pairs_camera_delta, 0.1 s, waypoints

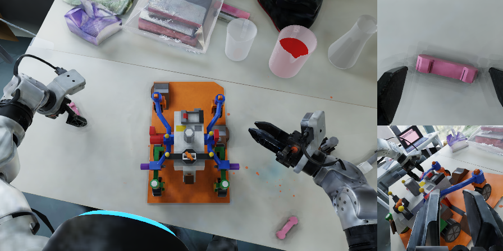R 136 6 559, -78 -52 35, 60 -44 67, 20. L -300 -35 731, 17 21 96, 70 66 -27, 81. Camera 682, 0 -37 -93

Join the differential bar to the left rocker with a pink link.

R: position x=+0 y=+0 z=-1 rotation rx=+0.0 ry=-0.3 rz=-0.2 grip=+2 | L: position x=+0 y=-2 z=-1 rotation rx=+0.3 ry=+0.1 rz=+0.2 grip=+1
